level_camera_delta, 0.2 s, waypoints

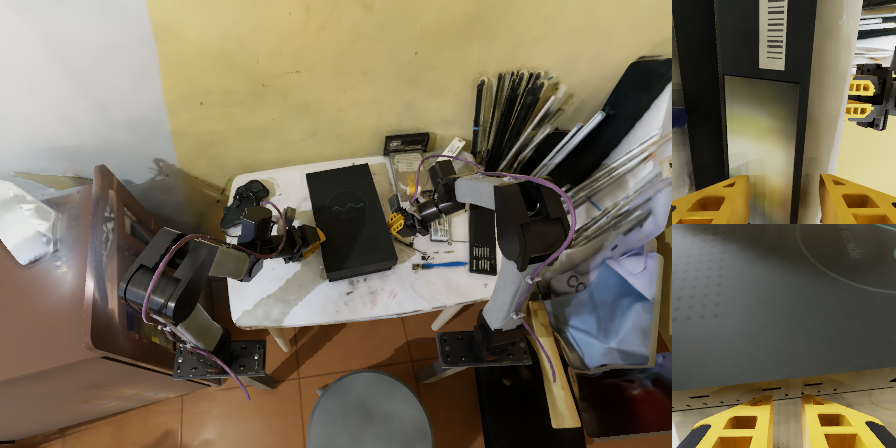R 144 854 453, -81 57 -12, -12 5 99, 10. L -50 842 407, 85 41 32, 39 -91 14, 31. Camera 915, 0 88 48, 100 0 0

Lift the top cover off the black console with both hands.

R495498503504499504499 L502487510506498500498
